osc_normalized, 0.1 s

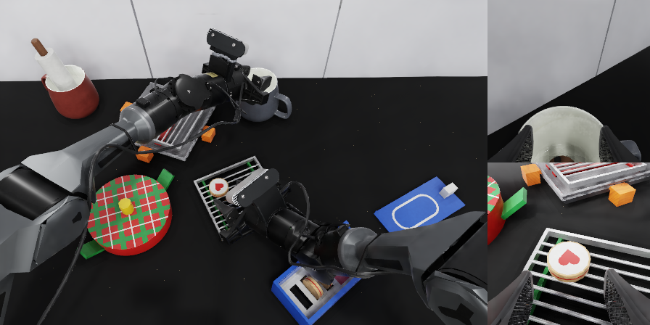R 341 -12 38, 65 63 -43, 69 -72 0, 49. L 572 -56 107, 69 -59 -42, -62 -78 6, 47. Camera 16 -37 628, 56 0 -83, 1 -100 0

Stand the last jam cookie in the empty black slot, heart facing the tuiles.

[0.023, 0.019, -0.012, 0.000, 0.000, 0.000, -0.01, 0.000, 0.000, 0.000, 0.000, 0.000, 0.000, 0.05]
